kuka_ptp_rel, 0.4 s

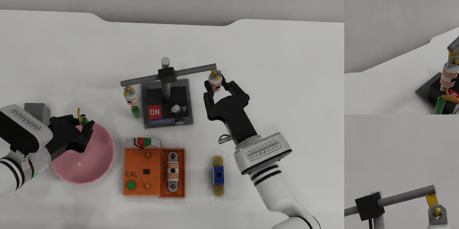R joints 8 105 -144 -74 -118 35 153, 443 -89 210, 89 45 -7, 45 -89 0, 26. L joints -17 -62 151 116 15 -22 -81, 360 177 187, 63 -43 -64, -56 -83 0, 17. Camera 103 -10 1057, 31 1 -95, 3 -100 0

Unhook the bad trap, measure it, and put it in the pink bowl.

R: PTP_REL {A1 -4.25, A2 -2.32, A3 0.24, A4 -6.82, A5 0.48, A6 -2.01, A7 -3.28}
R: GRIP(0.0)
L: GRIP(0.0)
